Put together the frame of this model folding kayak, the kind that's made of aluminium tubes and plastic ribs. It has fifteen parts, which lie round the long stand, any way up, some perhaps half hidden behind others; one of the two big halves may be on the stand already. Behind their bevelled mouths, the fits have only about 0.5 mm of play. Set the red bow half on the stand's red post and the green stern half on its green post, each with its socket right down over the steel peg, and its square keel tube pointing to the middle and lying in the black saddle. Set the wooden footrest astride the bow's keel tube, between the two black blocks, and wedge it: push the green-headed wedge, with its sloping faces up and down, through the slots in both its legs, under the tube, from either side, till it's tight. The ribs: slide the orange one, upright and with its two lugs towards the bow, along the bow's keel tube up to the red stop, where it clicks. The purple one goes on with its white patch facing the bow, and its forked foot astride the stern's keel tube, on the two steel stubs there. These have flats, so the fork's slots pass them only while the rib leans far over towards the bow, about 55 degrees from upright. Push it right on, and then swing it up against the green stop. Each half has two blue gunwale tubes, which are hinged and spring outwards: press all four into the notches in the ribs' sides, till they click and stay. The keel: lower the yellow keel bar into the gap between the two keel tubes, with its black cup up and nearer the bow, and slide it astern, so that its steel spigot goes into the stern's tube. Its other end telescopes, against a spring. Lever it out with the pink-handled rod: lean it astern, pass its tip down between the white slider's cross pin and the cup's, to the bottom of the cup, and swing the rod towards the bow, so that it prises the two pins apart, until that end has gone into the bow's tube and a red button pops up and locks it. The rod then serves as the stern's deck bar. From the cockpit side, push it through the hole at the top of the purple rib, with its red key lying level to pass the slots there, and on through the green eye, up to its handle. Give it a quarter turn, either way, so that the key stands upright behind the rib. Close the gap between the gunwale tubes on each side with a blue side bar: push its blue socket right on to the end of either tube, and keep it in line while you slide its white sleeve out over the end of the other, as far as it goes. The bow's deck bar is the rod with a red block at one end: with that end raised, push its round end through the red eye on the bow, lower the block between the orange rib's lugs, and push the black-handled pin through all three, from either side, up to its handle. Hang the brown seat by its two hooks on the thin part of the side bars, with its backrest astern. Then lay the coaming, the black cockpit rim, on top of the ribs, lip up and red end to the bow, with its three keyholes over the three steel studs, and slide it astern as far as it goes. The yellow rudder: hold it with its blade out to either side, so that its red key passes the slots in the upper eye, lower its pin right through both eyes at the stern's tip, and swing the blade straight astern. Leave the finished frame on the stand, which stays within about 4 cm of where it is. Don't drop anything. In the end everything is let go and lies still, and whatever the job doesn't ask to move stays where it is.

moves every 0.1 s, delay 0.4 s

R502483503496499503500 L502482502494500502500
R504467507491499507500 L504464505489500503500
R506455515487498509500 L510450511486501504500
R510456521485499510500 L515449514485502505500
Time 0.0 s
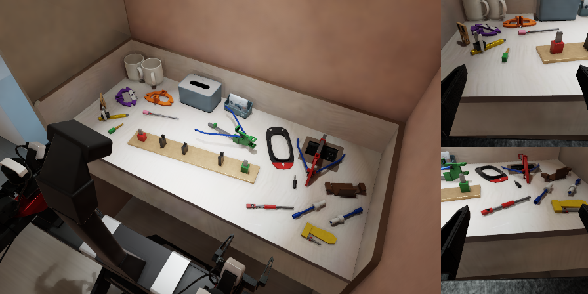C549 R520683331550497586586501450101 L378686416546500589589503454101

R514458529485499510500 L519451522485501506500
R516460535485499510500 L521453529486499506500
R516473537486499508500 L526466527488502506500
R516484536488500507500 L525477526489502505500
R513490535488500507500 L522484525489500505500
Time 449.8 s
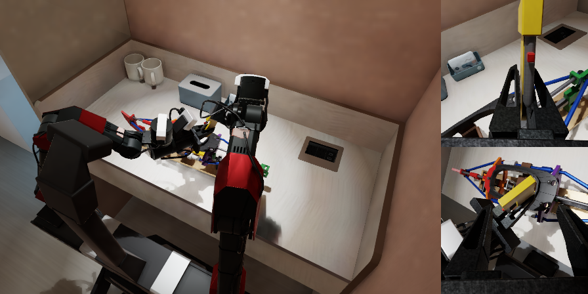C549 R500645405466562570584554493058 L495662415581509558555523420005

R502507500496504501500 L505503496506494501496
R501508503497504501500 L503500498507493501496
R501509502497504500500 L505501496507493501496
R500506502498502500500 L504503496505495502496
R498506503 L505503496506493501496
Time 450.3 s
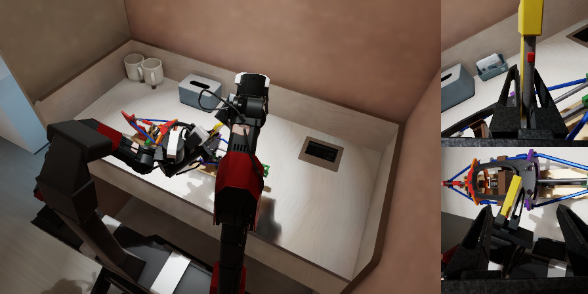C549 R505647402477573565578553467058 L497663414566499575569541440005

R498506504 L504502497509490502496
R498505503 L505503496507492501496
R499502501 L505504497505495501496
L503501498502498500496
hold
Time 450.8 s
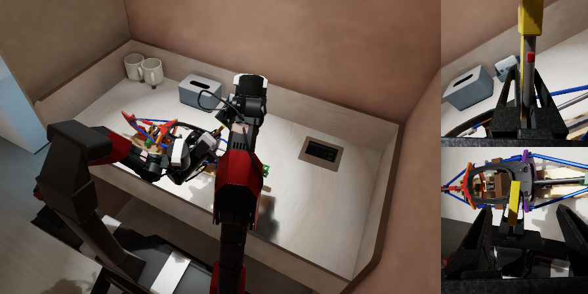C549 R505650404479575563577553463058 L498663413555491583575550456005

hold
hold
hold
hold
hold
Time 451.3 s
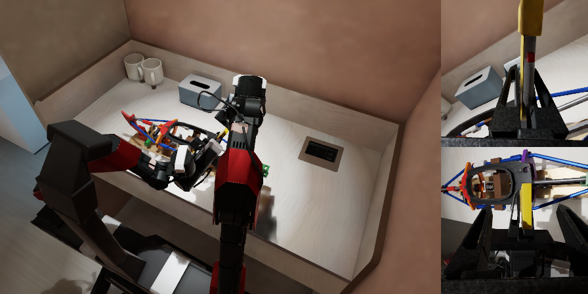C549 R505651404479575563577552463058 L500665412552488585576552461005

hold
R500500500500501500466
R500500500500501500466
R500500500500500500479
R500500500
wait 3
R499506504499500499500
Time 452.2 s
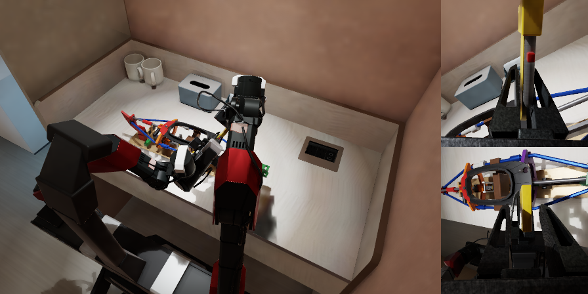C549 R505651404480575563576552462025 L500665412551488585576552461005

R499511508
R498510506
R498511506498500499500
R499509506
R498510506
R499508505
R499507504
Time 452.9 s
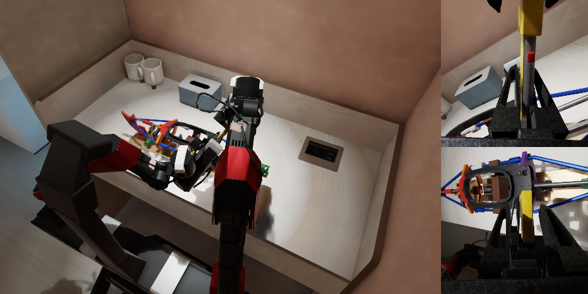C549 R504654406481575563577551462025 L500665412551488585576552461005

R499506505
R499507504
R499506503
R499505503
R499504502
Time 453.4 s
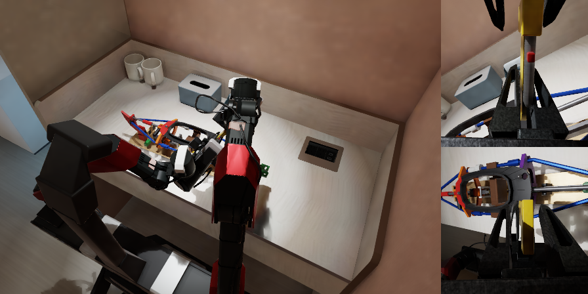C549 R504657408481576563577551462025 L500665412551488585576552461005

R499503501
hold
hold
hold
R500500500500501499475
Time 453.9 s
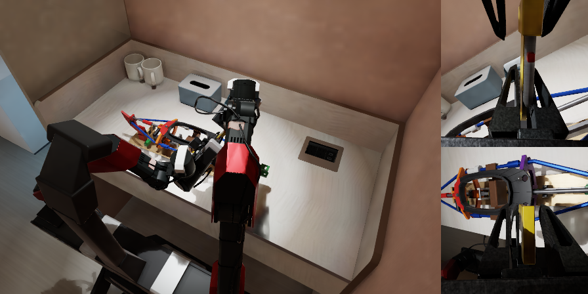C549 R503659409481576562577551462025 L500665412551488585576552461005

R500500500500501499475
R500500500500500500489
R501501500500500500491
R501500500500500500491
R500500500500500500491
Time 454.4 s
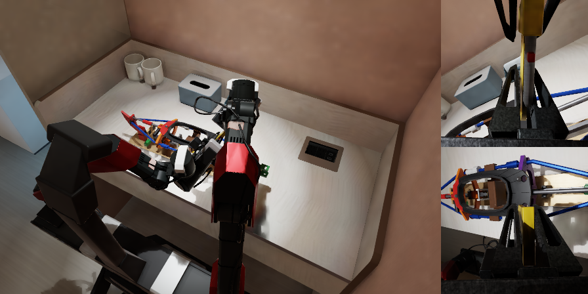C549 R503659410482576562577550461010 L500665412552488585576552461005

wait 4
L500500500500500500514
L500500500500500500513
L500500500500500500509
hold
hold
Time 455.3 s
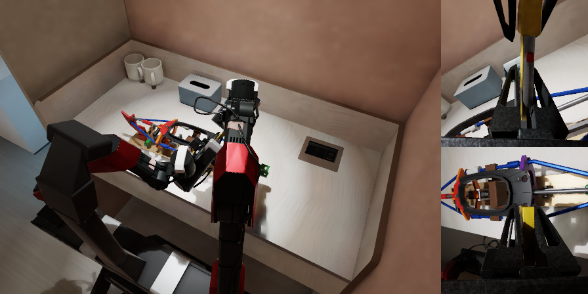C549 R503659410482576563577550461010 L500665412551488585576552461006

hold
L494501493
L489501485
L485504479501501503500
L484507479501502506500
L482515486502502511500
L480520492502503515500
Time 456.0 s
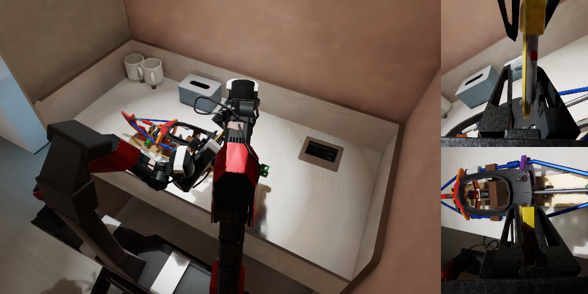C549 R503659410482576563577550461010 L498665411551488585576552462017

R515498495502501493491 L477527498502503519500
R529495490504501486491 L476529500502504519500
R537496488503502483491 L474529502502504519500
R538496489503502483491 L472529502502503518500
R526499493502502489491 L479519501501502512500
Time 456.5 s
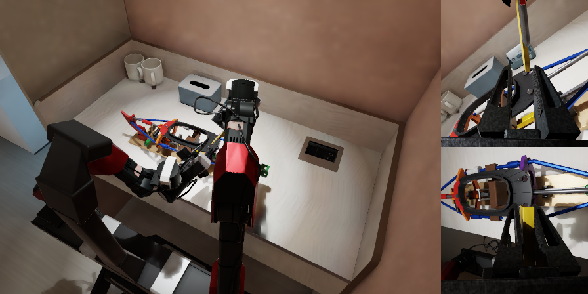C549 R505659410484576562579547462010 L489672404556496583563567461017

R525506497500502490491 L480518501500502511500
R530512499499501487491 L476522502500502513500
R530514499498502489491 L475521502501502513500
R527518500497502490491 L477517503500502511500
R528521502496502490491 L476514504499501509500
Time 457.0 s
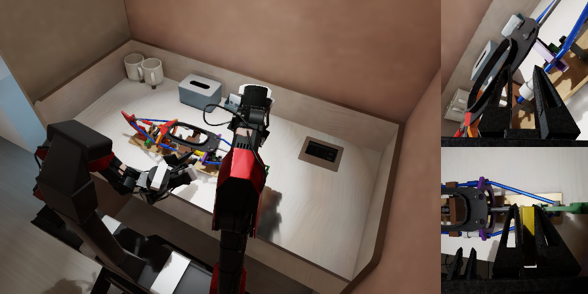C549 R520660406505576565588527462010 L478683405559509580542581460017

R528525502495502491491 L476513505498501508500
R524528502496502492491 L478503506496501502500
R521530502496501493491 L479493508494500496500
R512524500497500496491 L483481509492498489500
R506515499 L487474509490498485500
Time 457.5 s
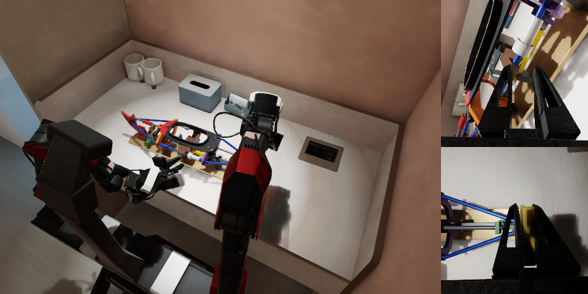C549 R534668407522576561591507459009 L467691406559521578525587458017

R501506499 L488471509490499484500
L487471509490498483500
L485472509490498483500
R501498500 L485472508491499483500
R501499500 L483472508491499483500
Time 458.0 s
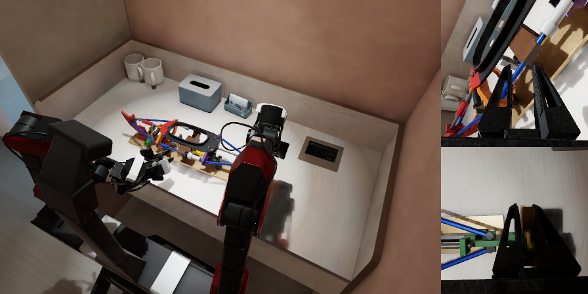C549 R539679408527577558591500458009 L459682409562521576540574447017

L483473507491500483500
L482473507491500483500
L481473507491500483500
L479474507491500483500
L478474506491500482500
